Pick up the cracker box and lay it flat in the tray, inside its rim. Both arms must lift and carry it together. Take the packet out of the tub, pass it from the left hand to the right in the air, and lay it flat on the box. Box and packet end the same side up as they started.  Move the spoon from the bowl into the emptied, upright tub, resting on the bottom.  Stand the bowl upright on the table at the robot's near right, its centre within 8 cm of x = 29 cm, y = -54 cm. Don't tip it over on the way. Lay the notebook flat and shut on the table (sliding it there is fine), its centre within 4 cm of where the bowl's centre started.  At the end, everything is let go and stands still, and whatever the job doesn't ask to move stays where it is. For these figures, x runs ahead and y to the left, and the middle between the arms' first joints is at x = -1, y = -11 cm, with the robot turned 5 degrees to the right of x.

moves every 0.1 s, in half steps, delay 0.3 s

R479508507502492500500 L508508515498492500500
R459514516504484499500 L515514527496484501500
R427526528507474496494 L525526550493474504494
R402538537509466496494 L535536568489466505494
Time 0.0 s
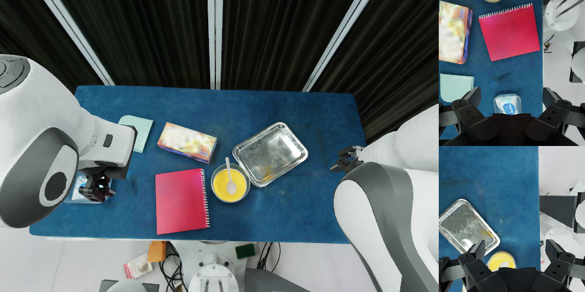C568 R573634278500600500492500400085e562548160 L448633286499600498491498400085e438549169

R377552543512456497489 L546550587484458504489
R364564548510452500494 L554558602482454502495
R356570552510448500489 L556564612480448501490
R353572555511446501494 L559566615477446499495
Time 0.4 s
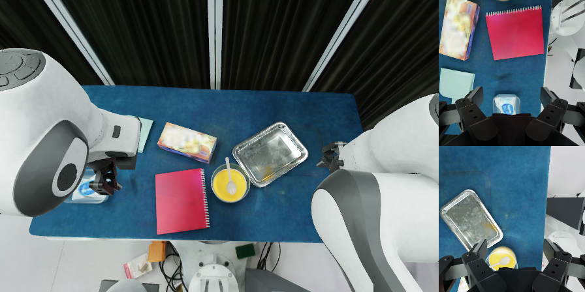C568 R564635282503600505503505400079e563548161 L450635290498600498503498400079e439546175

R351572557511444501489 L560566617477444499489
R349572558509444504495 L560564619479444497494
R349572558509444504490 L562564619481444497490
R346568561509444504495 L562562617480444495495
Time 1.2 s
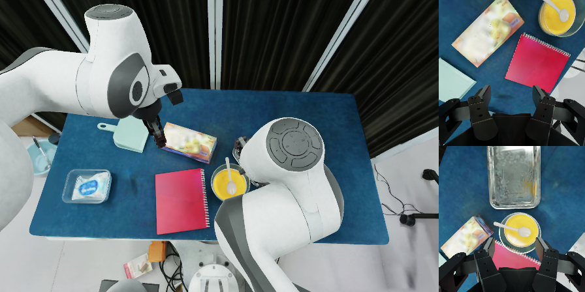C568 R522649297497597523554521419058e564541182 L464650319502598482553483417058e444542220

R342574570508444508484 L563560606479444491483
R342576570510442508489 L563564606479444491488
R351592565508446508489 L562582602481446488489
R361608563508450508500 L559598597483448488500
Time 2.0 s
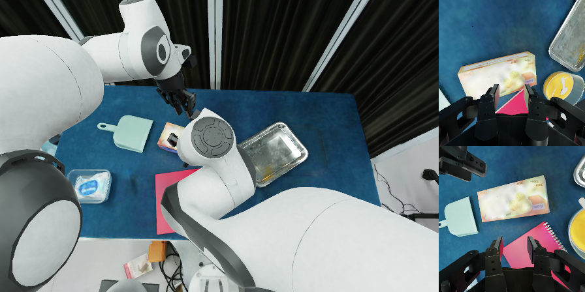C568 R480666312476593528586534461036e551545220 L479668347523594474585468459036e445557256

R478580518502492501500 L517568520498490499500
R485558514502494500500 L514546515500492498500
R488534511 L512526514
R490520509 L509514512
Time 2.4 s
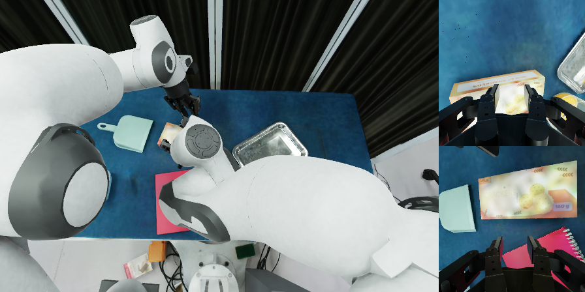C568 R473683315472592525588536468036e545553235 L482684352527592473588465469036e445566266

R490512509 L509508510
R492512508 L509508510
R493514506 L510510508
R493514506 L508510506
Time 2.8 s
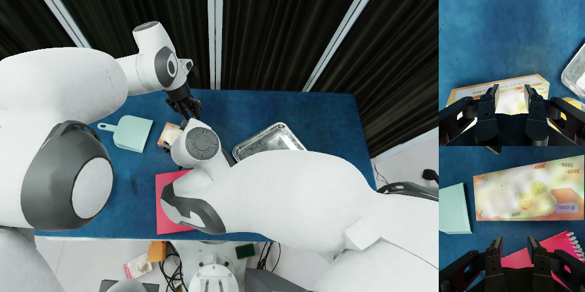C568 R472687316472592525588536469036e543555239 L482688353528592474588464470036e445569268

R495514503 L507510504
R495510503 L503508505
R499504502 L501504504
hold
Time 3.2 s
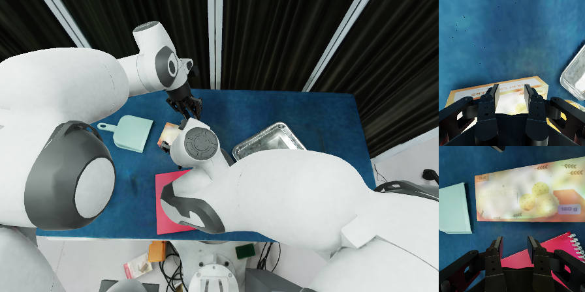C568 R472688317472592526589535470036e542556239 L483688353529592474589464471036e446569268

R500496500
R502494500 L500496498
R502496500 L500496498
R501496498 L499496496
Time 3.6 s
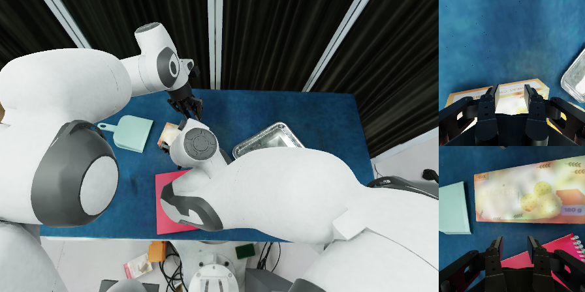C568 R471689317471592525589536471036e542557241 L484689354529592474589464472036e446570269

R501496498 L499496496
R503496497 L499498496
R503496497 L499498496
R503496497 L499498496
R503496497 L499498496
R503496497 L499498496
R503496497 L499498496
R503496497 L499498496
R503496497 L499498496
R503496497 L499498496
R503498497 L499498496
R503498497 L499498496
R503498497 L499498496
R503500497 L499498496
R503500495 L499498496
R503502495 L499498496
R504528499 L499522496
R503552503 L497548495
R502570510 L497568495
R497586519 L496582499
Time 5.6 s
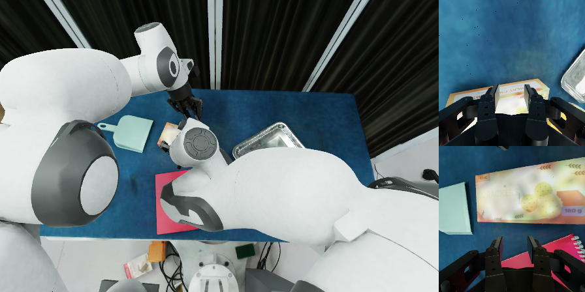C568 R471689317471592526589536471036e542557241 L484690354529592474589464472036e446570269

R493578531 L493572496
R490562542 L492556492
R488540552 L490538486
R488522559 L487524482
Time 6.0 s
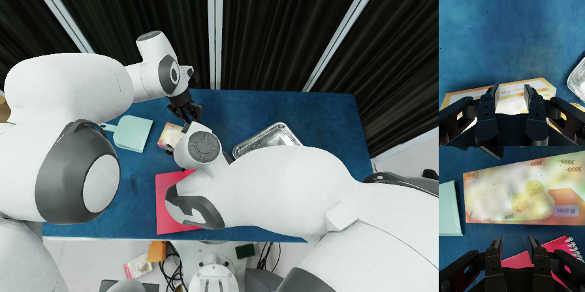C568 R474694317472593525589534470036e541559243 L483696351528592473589464473036e446571270

R490510560 L486520479504504499500
R494508557 L485518471
R493490553 L485496471
R493472555 L484478469
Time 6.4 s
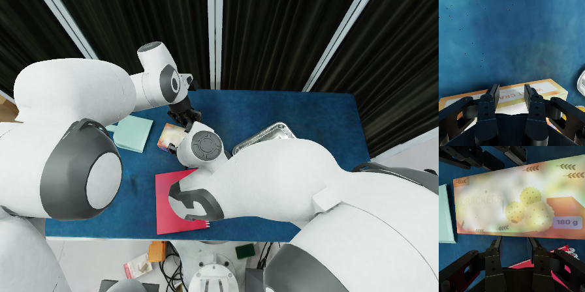C568 R475698320472593525589535470036e540562247 L482701348529592473590464474036e446572270

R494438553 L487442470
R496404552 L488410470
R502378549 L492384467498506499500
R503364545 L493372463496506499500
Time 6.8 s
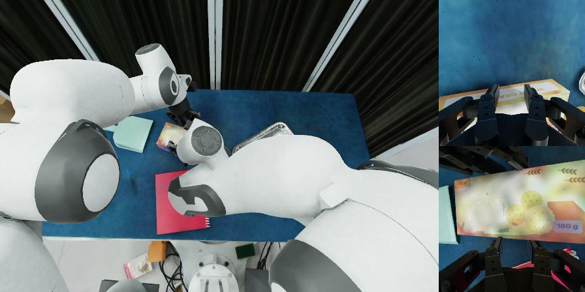C568 R474697321472593524589534471036e542561247 L481700348529593475590465473036e446570269

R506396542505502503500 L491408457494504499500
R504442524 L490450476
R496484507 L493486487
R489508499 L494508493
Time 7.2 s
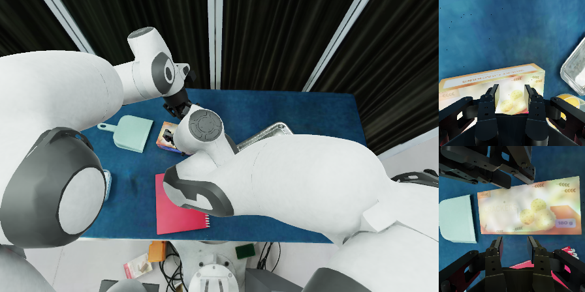C568 R474681326472592526589535471036e546556241 L481685347529592475589464471036e445564263

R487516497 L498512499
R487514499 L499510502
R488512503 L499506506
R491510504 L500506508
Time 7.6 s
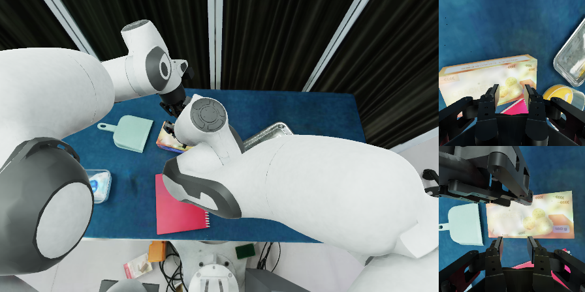C568 R476675327472592527589535472036e549553238 L480680344529592474589464471036e445560259

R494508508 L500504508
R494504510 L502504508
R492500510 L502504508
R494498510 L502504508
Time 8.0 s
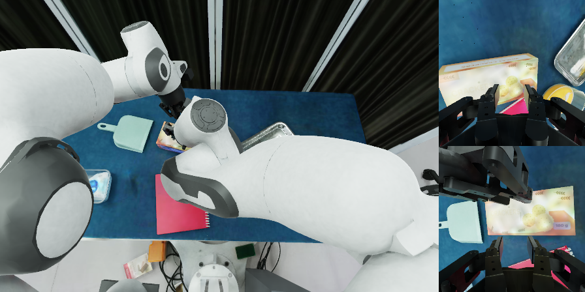C568 R475676326471592525589536471036e548553238 L480680344529592474589464472036e445560259

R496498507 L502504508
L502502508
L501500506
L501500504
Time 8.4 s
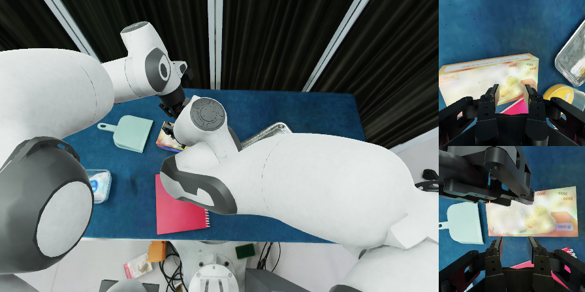C568 R474677327471592525589536471036e548554239 L480680344529592474589464472036e445560259

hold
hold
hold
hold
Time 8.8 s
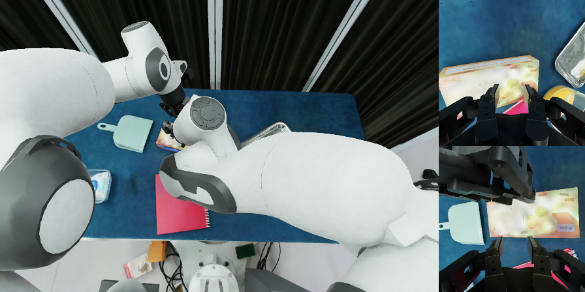C568 R474677328471592525588536471036e548554239 L480681345529592474589464472036e445560259

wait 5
R516500496500508498500 L486500501500508502505
R527502493497516497500 L472498505502516501505
R547502490492528494500 L450498508504530501505
R563502487490536492500 L429498511507540502500
R576498481488546493500 L412498511509550502500
R583490476487552491500 L402498512509556502500
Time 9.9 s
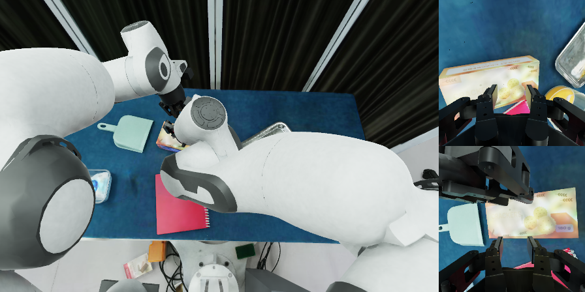C568 R475677328471592525587536468036e548554239 L479681345529592475588464470041e445560260

R584486473485556491510 L407498508509560502500
R582482474485558491510 L413496507509562502500
R573480478486558493510 L425496504510562500500
R567482481486558495500 L432496500510562500500
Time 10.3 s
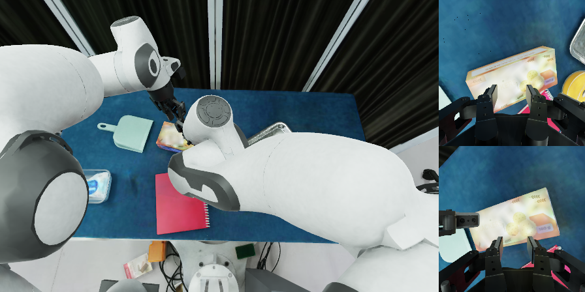C568 R484680328479595523579531447036e548554238 L468680347523594475580467450041e442561260

R560482483484558496500 L439496496510564498500
R554484485485558498500 L445494495510564498500
R545484489485558499500 L452494491510562498500
R536482495486558501500 L458492490512562497500
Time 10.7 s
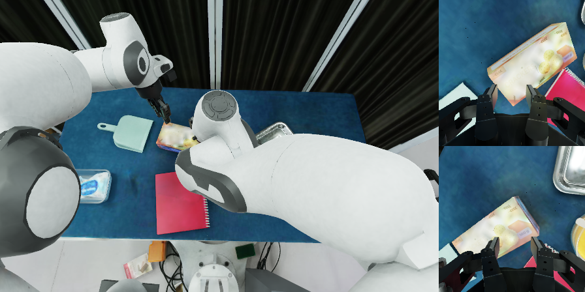C568 R494680327487597519561523424046e548552235 L458681349516595475563471428041e440561260

R527482500484558504500 L464490486511562495500
R521482503484560504500 L467490481511562495500
R518484506485560506500 L470492477511562495500
R515488509485560508500 L469492473511562495500
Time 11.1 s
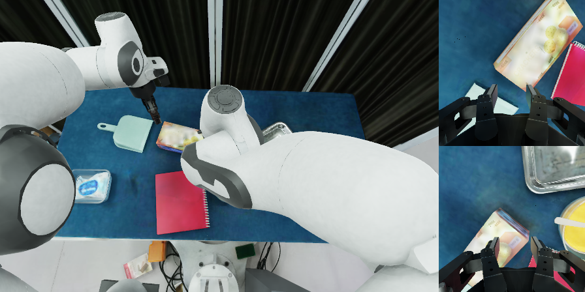C568 R501681326492599514538516409046e549551235 L452681349512596476540473412041e439561260

R513498511486558510500 L470494470511562493500
R511506512486556510500 L472494470511560493500
R510516514488552509500 L474502469509556494500
R508526515488548509500 L476508471509550496500
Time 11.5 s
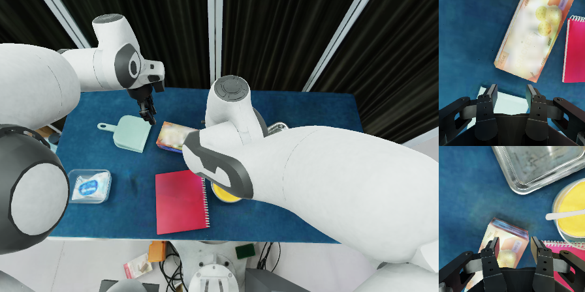C568 R504680327491599508511509401046e549551235 L449682349510597478513476404041e437560260

R506540515491540506500 L481522472507542496500
R504550516493532506500 L485532473506536499500
R502548516497524503500 L488532476504526499500
R498542519500516502500 L491530482502518501500
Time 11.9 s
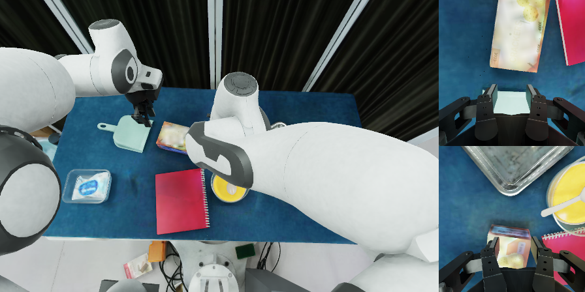C568 R505682327488599504487503401046e549552237 L446684348510597479489480403041e436560259

R498524517502512501500 L493522487500514502500
R496510517502510501500 L492514492500512502500
R496500516502508501500 L492506494502510501500
R496496516502508501500 L491502496502510501500
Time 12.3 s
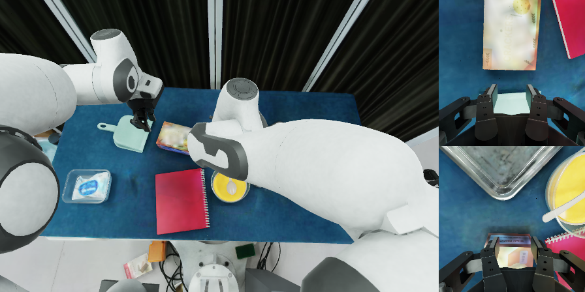C568 R506689327487599502479499402046e548555241 L446688346509598480480482404041e435560259

R498496515502508501500 L490500494502510501500
R499496513502508501500 L490502494500510502500
R499498511502506501500 L492502494500508502500
R500500508 L494500493
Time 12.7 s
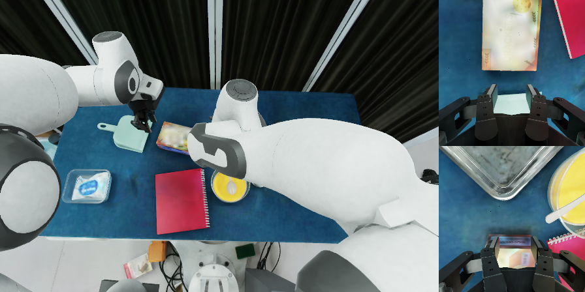C568 R506690328487599502478499402046e547556242 L446690346509598480479482404041e435561260

R501502506 L499500494
L499498496
L500496498
L500496498
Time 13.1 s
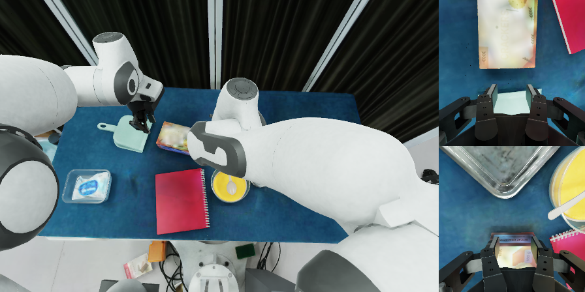C568 R505690329486599503476500403046e547556242 L445690345507598480476482405041e435561260

L500496498
L500496498
L500496498
L500496498
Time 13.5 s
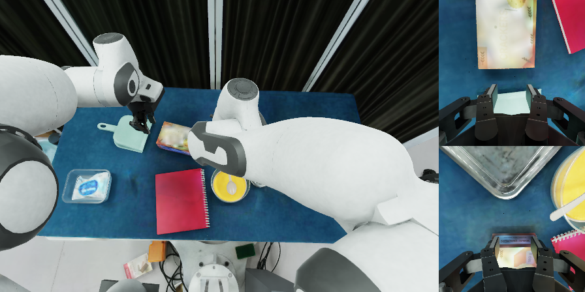C568 R506690330486599503475500403046e547556242 L445690345507598480476482405041e434560260

L500496498
L500496498
L500496498
hold
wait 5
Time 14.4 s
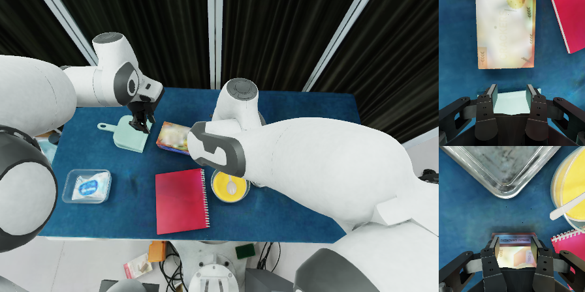C568 R506690330486599503475500403046e547557242 L445690345507598480476482405041e434560259

R499526502 L503526503
R497552505 L504552507
R496572509 L509572510
R493584512 L514590513
R485566514 L522578513
R475544516 L531562511
R465520517 L539538509
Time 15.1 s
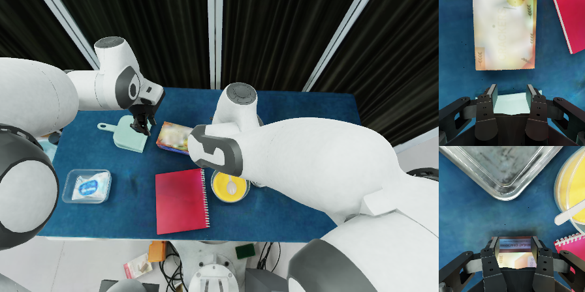C568 R506696330487599504474500403046e546559245 L445693344507598480475483405041e434561260

R459504516 L543522508
R454498515 L549514506
R452498514 L550512504
R451480512 L549494500
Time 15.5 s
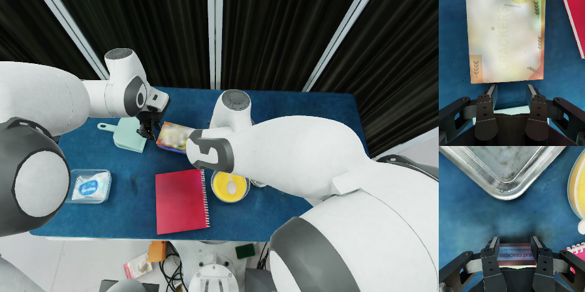C568 R503703331487599503475500403046e543564250 L449701343508598480474482405041e435564264

R450462512 L553476497
R450426512 L553440497
R451392510 L552408495
R452362506 L553384489
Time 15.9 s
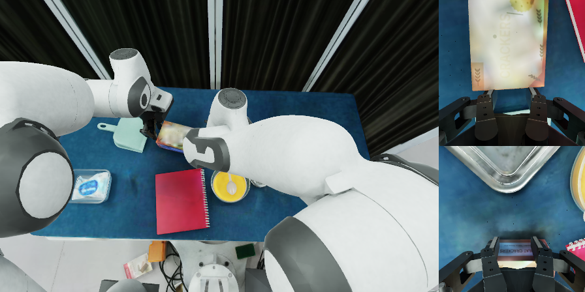C568 R502703332488599503475500403046e542564250 L450701344506598481475483405041e436564263

R455342501 L556372484495498497500
R460372497 L559406481493498496500
R464410496 L563446480492498494500
R468448496 L565484480492498492500
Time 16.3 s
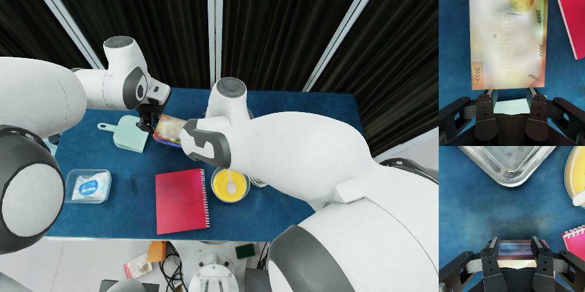C568 R501694334487599502474498403046e543561247 L449689346505598483475485404041e436560259

R468472494 L567508479489498490500
R468480494 L567516477489498490500
R468478496 L567514479489498490500
R468478497 L567514481491496490500
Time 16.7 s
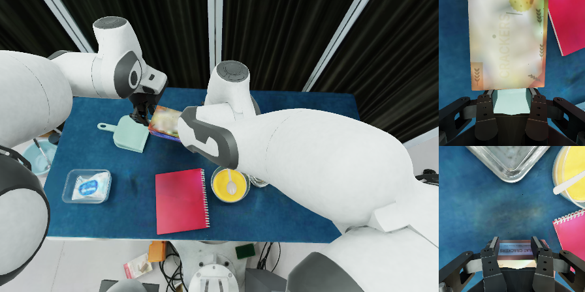C568 R500683334486599502474498403046e545557242 L448678346503599484475486404041e437555253

R468476497 L568512483491496490500
R467476498 L566512484491496490500
R469454499 L568490483491496490500
R471434499 L570470483491496490500
R492420500504492501500 L589456476491490490500
R511410503504486501500 L608444471491484490500
R543422508504476501500 L637456462491476490500
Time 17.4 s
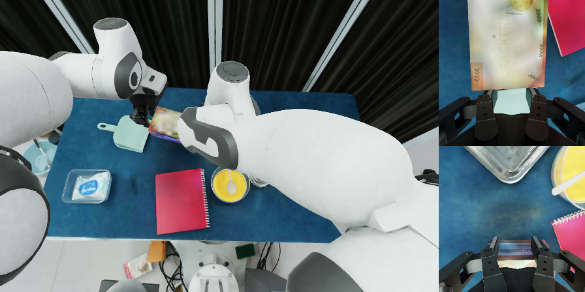C568 R500683334487599502475498403046e545556241 L448678345503599484475485404041e438555253

R566440508504468501500 L658472455491470490500
R582460507504464501500 L674490447491466490500
R585472502502462501500 L679502441493464489500
R582476498503460503500 L679506441494462491500
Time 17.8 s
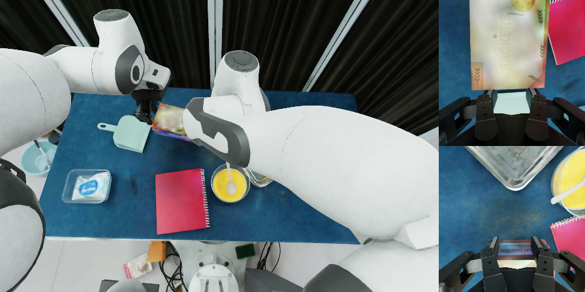C568 R506676335487599501480498402046e548554239 L454672344505599484482485403041e439553250

R577474495503460503500 L678504444496462491500
R574472492503460503500 L675500449498462490500
R572472491501462504500 L673496451498462490500
R569472487499462504500 L674496453500462490500
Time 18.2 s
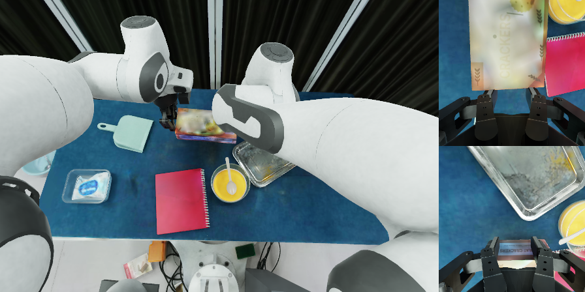C568 R525675339488599500497499400046e554553239 L472672338508598483499484401041e443551247

R567472488499460504500 L675494457500462492500
R567474488497460505500 L674494461500462492500
R565474488497460503500 L675492465502460491500
R563476489495460503500 L674492470501460489500
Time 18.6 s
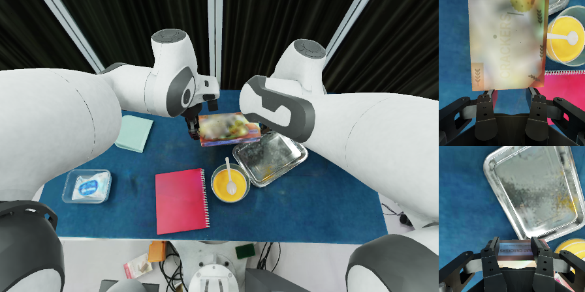C568 R543675341488599499515501401046e559553240 L490673332511598485516483403041e448550245

R563480489495458503500 L674492471501460489500
R561486487492460502500 L671494476501460489500
R558494486492460502500 L671496483503460489500
R544518485490466500500 L652516491503466489500
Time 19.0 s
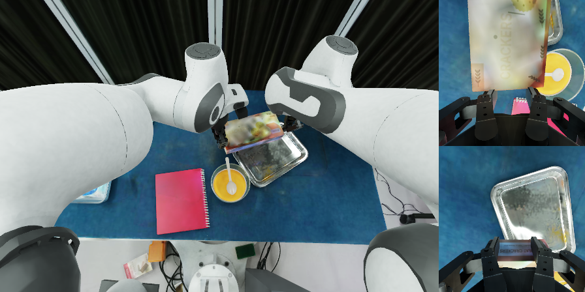C568 R559674343488599499532503405046e563553241 L509673325512598487532483407041e453550243

R533540484488470501500 L636536501501470487500
R508570482488478501500 L604568513501478487500
R491590480488484501500 L580590524501486489500
R479600481490488500500 L563602530501490489500
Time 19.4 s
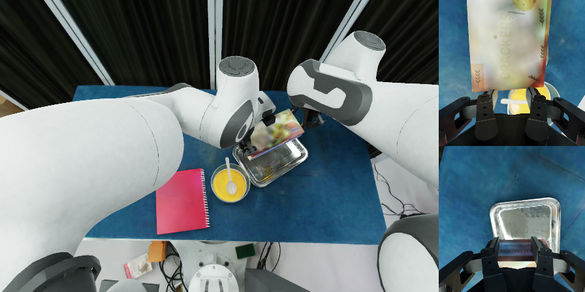C568 R572673345488599499546504412046e567554242 L526673318514599490547485413041e457551242

R472602480490490502500 L556604534502492491500
R469588481492492502500 L552590535504492491500
R469574481493492504500 L550576537504494493500
R469552483493494504500 L550554537506496492500
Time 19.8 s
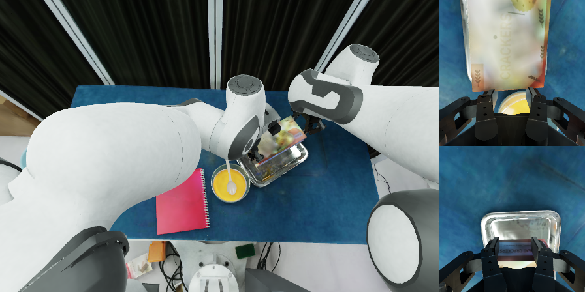C568 R576685344489599496551502414046e568558248 L531685316516598489551483416041e461555248

R469534483493494506500 L549536539507496494500
R469516483493494506500 L549518541507496494500
R469506483495494505500 L549508541507496494500
R469500483495496505500 L549502541507496494500
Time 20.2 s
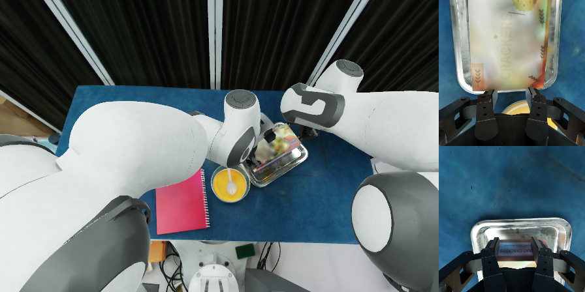C568 R576697344490599495552501414046e568563253 L531696315516598489552482417041e463560254

R469500483495496505500 L549502541507496494500
R469500481493496506500 L549504539507496494500
R469500481493496506500 L549504539507496494500
R468500479493496506500 L548504538507496494500
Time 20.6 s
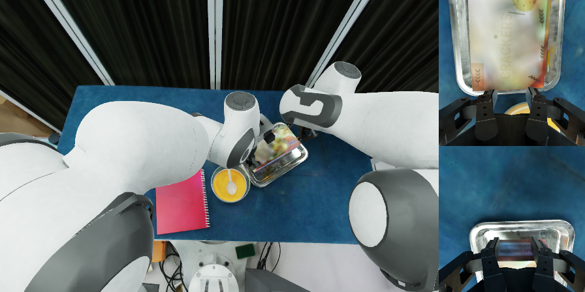C568 R576698344491599495552501414046e569564255 L531697315516598489552482417041e464561255

R468502479493496506500 L548504538507496494500
R472508480493496506500 L551512539505498495500
R475516481493498506500 L553518540505498495500
R479522481493498506500 L556524542505500495500
R479526482493498506500 L559530545504500493500
R492522492493498506500 L539526532506498492500
R502514501493496506500 L517520520506498492500
R511508510496494507500 L502512510507496494500
R518502514496494507500 L489506497505496495500
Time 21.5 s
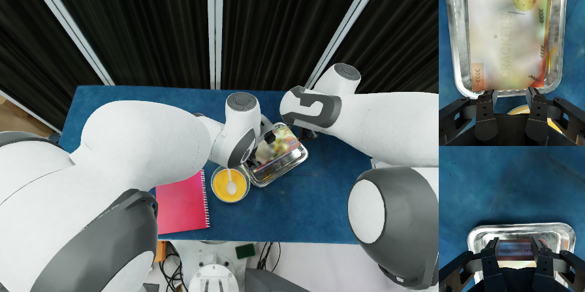C568 R577700344491599495551501414046e569565255 L532699316516598489552482416041e464562256

R520476514495494505500 L484482492
R522454513495496505500 L481458488
R515410509494498508500 L483410490
R511372501492502510500 L485372491
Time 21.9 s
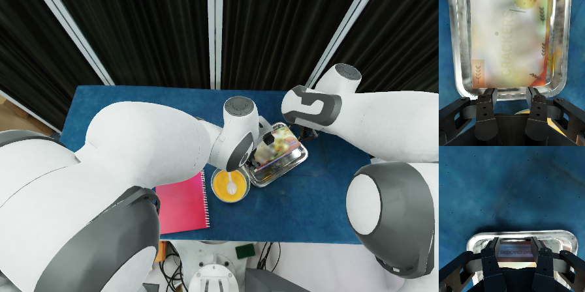C568 R579701346490599495552501414046e570567257 L532701316518598492552484416041e464562256

R495332489489506515506 L448364482498504500500
R483306480488512519506 L409370473497508503500
R435326460487518524511 L363416464497512505500
R394358446486522526506 L333458457497514505500
